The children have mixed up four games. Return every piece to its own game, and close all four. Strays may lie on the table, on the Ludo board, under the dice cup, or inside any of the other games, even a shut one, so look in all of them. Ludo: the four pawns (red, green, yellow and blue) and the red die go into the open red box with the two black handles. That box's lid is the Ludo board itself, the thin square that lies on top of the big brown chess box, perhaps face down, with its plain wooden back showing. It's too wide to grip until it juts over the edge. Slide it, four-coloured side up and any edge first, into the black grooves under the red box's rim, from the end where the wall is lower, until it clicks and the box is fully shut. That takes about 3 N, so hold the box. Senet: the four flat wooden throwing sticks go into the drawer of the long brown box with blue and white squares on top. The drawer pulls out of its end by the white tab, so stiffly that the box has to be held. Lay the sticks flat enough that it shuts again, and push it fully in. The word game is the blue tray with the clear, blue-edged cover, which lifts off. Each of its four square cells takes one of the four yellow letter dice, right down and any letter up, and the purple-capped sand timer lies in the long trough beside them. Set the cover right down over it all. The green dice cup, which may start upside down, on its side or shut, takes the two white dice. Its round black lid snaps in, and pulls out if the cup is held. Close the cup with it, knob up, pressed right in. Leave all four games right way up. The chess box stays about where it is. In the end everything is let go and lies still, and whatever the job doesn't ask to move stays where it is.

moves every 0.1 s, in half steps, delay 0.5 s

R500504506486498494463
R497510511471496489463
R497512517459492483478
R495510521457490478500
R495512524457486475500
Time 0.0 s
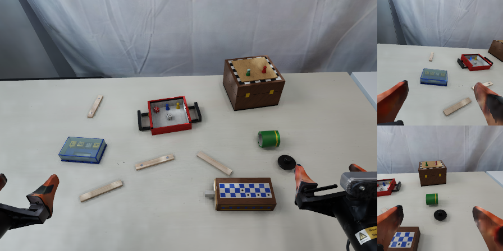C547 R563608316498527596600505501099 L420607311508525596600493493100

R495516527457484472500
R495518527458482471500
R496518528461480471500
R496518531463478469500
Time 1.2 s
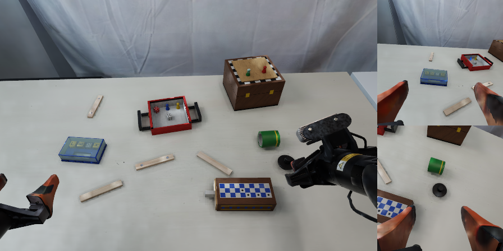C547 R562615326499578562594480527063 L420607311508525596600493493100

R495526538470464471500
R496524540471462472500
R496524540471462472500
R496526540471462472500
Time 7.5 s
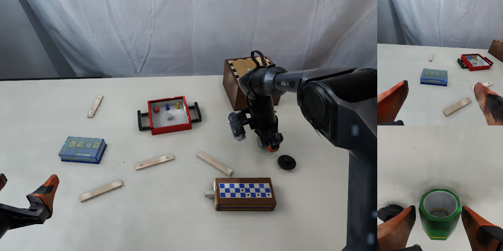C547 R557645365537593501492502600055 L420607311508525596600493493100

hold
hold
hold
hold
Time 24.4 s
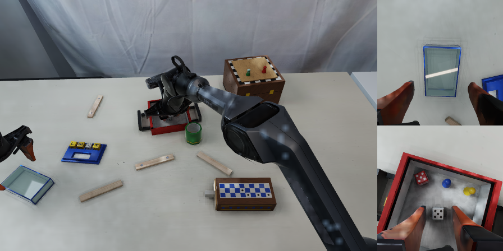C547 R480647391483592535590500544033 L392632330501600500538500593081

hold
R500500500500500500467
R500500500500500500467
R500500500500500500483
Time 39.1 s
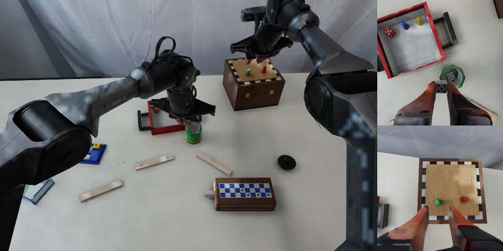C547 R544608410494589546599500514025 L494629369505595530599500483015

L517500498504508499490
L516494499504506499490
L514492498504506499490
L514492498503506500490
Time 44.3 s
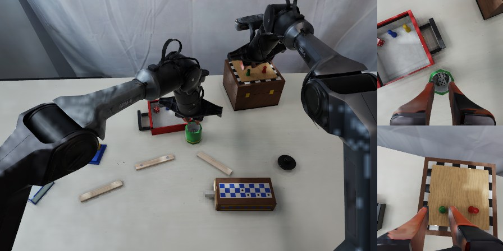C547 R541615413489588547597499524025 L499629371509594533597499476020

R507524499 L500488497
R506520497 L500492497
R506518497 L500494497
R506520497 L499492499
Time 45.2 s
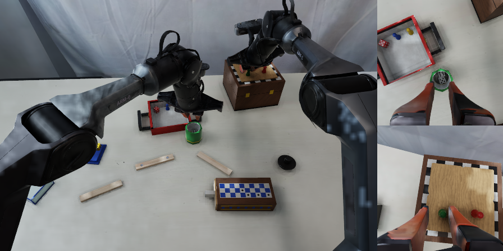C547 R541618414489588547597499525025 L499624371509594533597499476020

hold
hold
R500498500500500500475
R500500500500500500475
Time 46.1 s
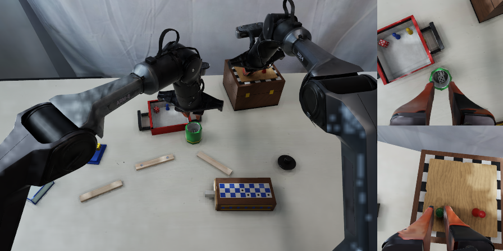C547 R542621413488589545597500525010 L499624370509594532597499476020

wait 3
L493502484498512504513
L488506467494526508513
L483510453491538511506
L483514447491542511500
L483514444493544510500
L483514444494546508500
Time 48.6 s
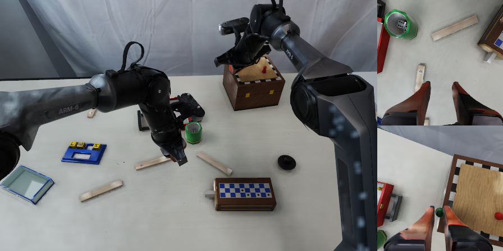C547 R529616408483590540592500538008 L486627341514599509546502411031

R414536474499476501492 L488512456499532499500
R414536474500476500492 L490512457499530499500
R413534475501476501492 L490514460500530497500
R413530475503478500492 L490514460500528497500
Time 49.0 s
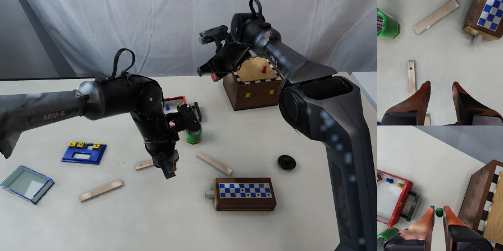C547 R516620404478590537587501550008 L484628334515599505530500405031

R413528475504478502492 L494510473499518499500
R412524476506478503492 L499508484500510500500
R411522479507476504492 L502508493
R423530482507480504492 L500508494
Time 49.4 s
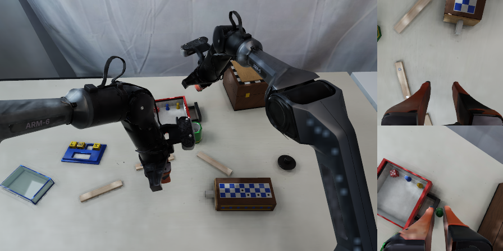C547 R503626400473590533580501561008 L482628328517599502513500401031

R440536486506484503492 L500508494
R455536490506490503492 L500508494
R465534492503492503492 L499506496
R476524492501494501492 L500504497
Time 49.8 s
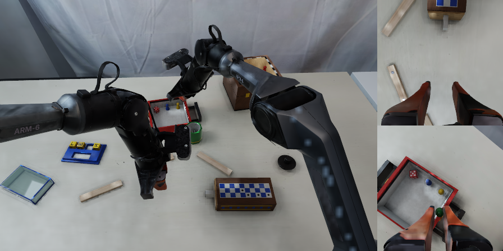C547 R491632396469590530572501570008 L481629324518598500503500400031

R485524493
R489522494
R490522495
R490524493
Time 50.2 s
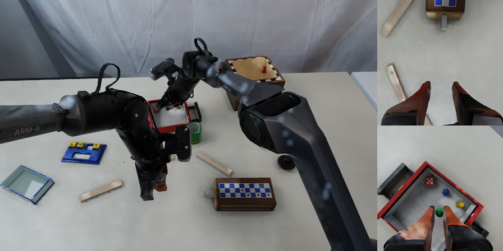C547 R482638394465589530566500576008 L481629324518598500502500400031

R490524493
R490522493
R490522493
R492516491
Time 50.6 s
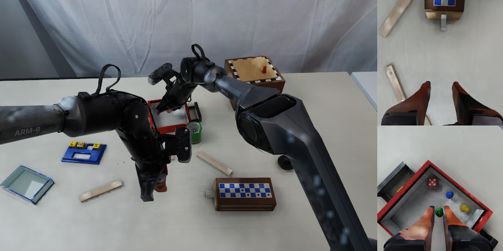C547 R480642394464589530564500576008 L481629324518598500502500400031

R492510491
R490506493
R492504494
R492504494
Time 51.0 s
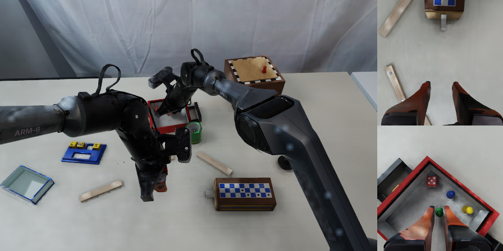C547 R480645394464589530564500576008 L481629324518598500502500400031

R490502493
R492502494
R496502496500500500514
R499500499500500500507
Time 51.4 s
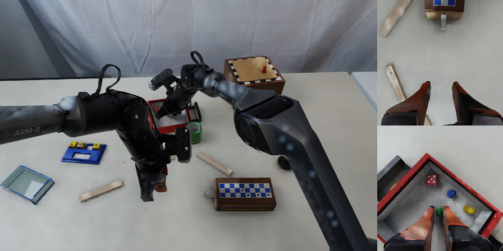C547 R480646394464589530564500576008 L481629324518598500502500400031

hold
hold
hold
hold
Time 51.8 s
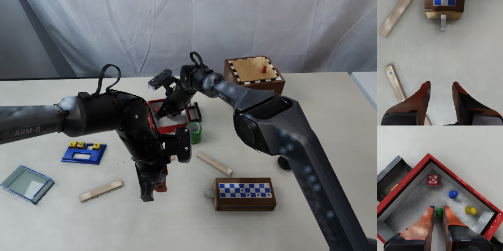C547 R480646394464589530564500577010 L481629324518598500502500400031

hold
hold
hold
hold
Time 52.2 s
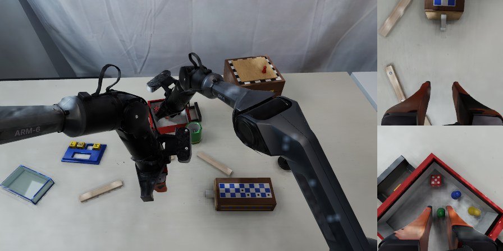C547 R479647393464589529564500577015 L481629324518598500502500400031

hold
R503468500
R503438500
R501436499
R519432482500494494500
R541438464497488489500
R546452459495486486500
R557472449493482481500
R562490441492480480500
R568502433492478477500
R549502453495484483500
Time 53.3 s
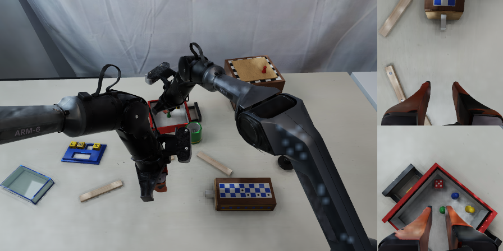C547 R479638392463589528563501578015 L481629324518598500502500400031

R551500452496482484500
R555498445495480486500
R565498435493476484500
R548496457497482489500
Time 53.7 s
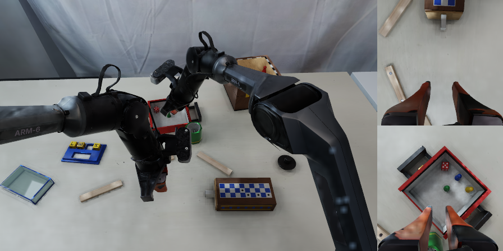C547 R487633383468592522556500583015 L481629324518598500502500400031

R548496455497482489540
R554498446495480489540
R564500434495478486540
R548498455496484490540
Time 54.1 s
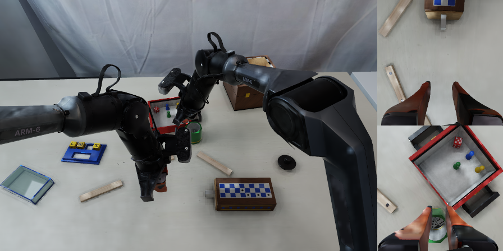C547 R495633374473595516547499588015 L481630324518598500502500400031

R547498453497484491529
R554498446497480491512
R564500437496478490500
R546498459497484491500
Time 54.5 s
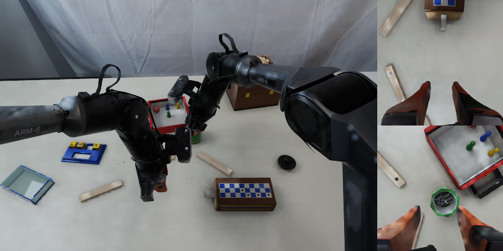C547 R503633366477597511538499592056 L481629324518598500502500400031

R545498457499484493500
R552498448497482494500
R563500435496478493500
R546500456497484494500
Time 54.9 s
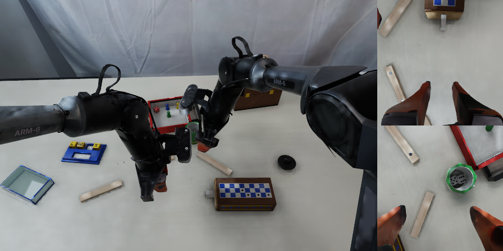C547 R511633357480598506529500596091 L481630324518598500502500400031

R545500455497486494500
R551500446497484494500
R560500435497482494500
R545500455499486496500
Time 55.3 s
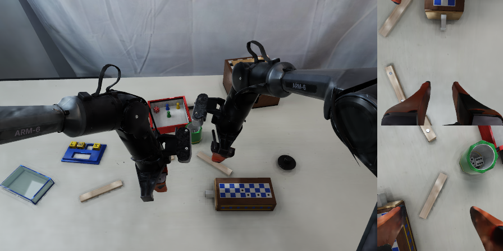C547 R519632349482598503521501598091 L481630324518598500502500400031

R545502455499486496500
R552502448500486497500
R561502437500484497500
R542500454500488497500
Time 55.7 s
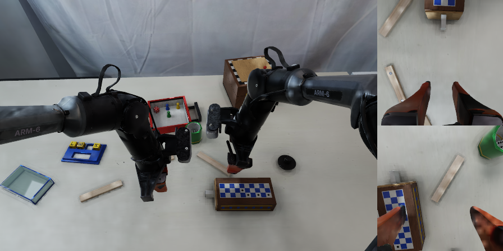C547 R526632341484599500513502599091 L481630324518598500502500400031

R542500454500488497500
R550502448501490499500
R551502443501490499500
R534502463500492497500 L528502501499500490500
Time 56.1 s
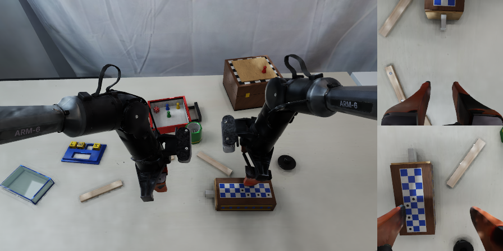C547 R534632332485599498506503600091 L481630324518598500502500400031

R515502483 L558504500498500480500
R507502493 L576506502499500473500
R507502493 L579502505502502473500
R507502493 L572500506502502476500
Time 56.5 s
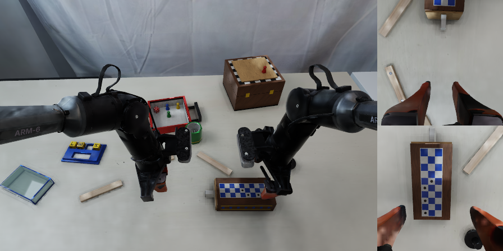C547 R542632324486599498501502600091 L481630324518598500502500400031

R506502495 L556498507502500482500
R506502495 L545496507503500486500
R503500497 L539496507503500489500
L534496507503500489500
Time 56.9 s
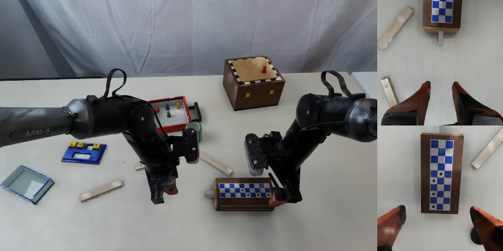C547 R544632322486599498500502600092 L489631323527596498502498400031

L531496507502500490500
L528496506503500492500
L525496506503500492500
L525496506503500492500
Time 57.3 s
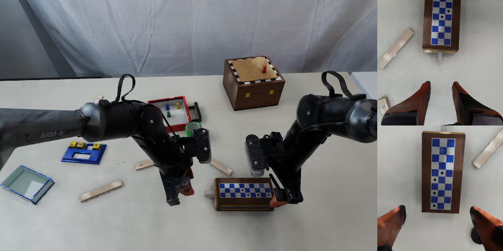C547 R544632321486599498499502600092 L497632323536593498502497400031

L525496506502502493500
L520496506
L511494506
L508494506
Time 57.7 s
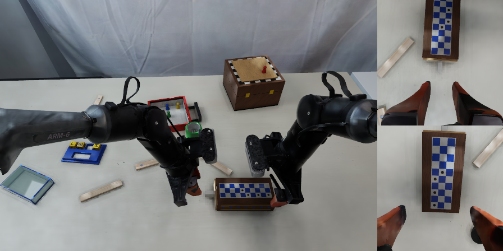C547 R544632321486599498499502600092 L501633323539592499503498400031

L507494504
L507494504
L505494506
L504496504
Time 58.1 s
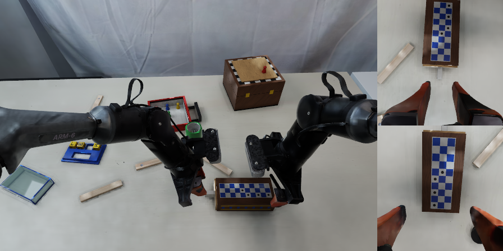C547 R544632321486599498499502600092 L504633323542591499502497400031

L503498503
hold
hold
hold
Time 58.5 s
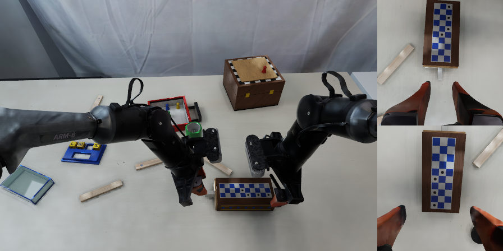C547 R544632321486599498499502600092 L504633323542591499502498400031

hold
R499522501 L506522500
R497540503 L510540502
R497552503501500501500 L513548502
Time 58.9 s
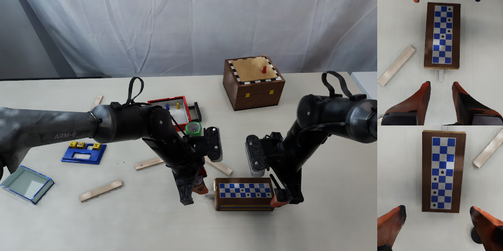C547 R544632321486599498499502600092 L505632324543590499502498400031

R496546504 L508542500
R494540503 L503538497
R493534501 L502532496
R494532500 L502528496
R494530500 L502526496
R493528498 L499524496
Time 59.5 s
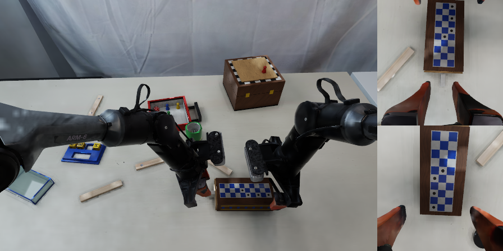C547 R545637321487599498498501600092 L507637324543590499502498400031

R493528498 L499524496
R494528497 L499524496
R496524498 L499520496
R497516497 L497514494
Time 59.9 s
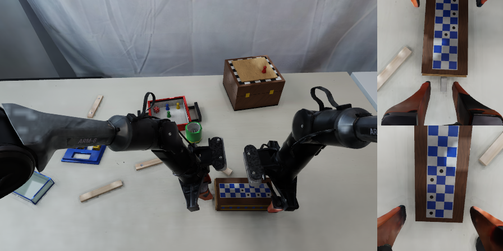C547 R545641322487599499499501600092 L508642325543590499502499400031

R497512497 L496510493
R496510496 L495508494
R497510497 L495506494
R497510497 L495506494
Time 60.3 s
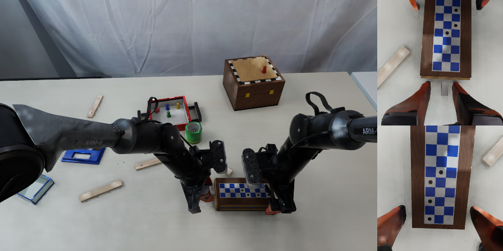C547 R544644322486599499499500600092 L509645325543590500502499400031

R497508497 L495506494
R499504499 L496506496
L497504497
hold
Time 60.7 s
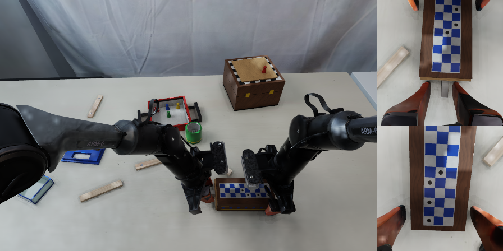C547 R544645322486599499499500600092 L509645325544590500502499400031

hold
hold
R500500500499500501460 L500498500501500501468
R500500500499500501460 L500498500501500501469
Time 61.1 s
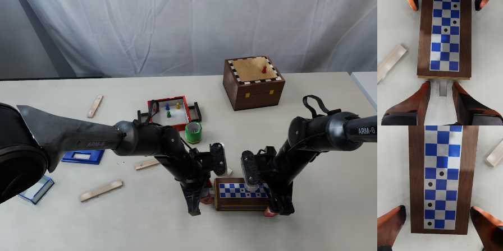C547 R544646322486599499499501600092 L508646324543590499502498400031

R500500500500500500460 L500500500501500501484
R500500500500500500460 L499498501500498500491
R500500500500500500460 L499498501500498500491
R500500500500500500460 L499500501500498500491
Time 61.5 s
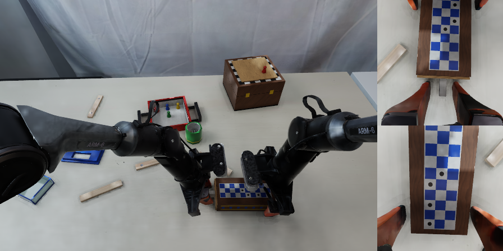C547 R544646322486599499499501600084 L508646324543590499502498400024

hold
hold
hold
hold
